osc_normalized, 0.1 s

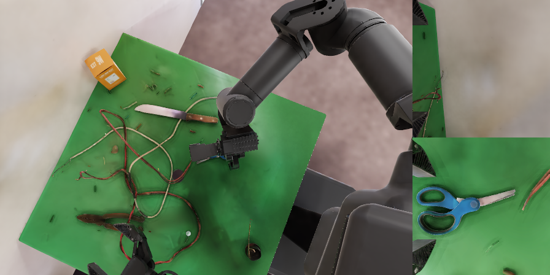R 275 -142 16, 0 0 -100, 58 -81 0, 84. L 485 233 218, 96 -12 -25, -12 -99 2, 108. Camera 305 -26 918, 6 -13 -99, -91 -42 0

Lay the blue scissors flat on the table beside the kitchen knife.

[-0.002, 0.000, -0.015, 0.000, 0.000, 0.000, -0.56, 0.000, 0.000, 0.000, 0.000, 0.000, 0.000, -1.00]
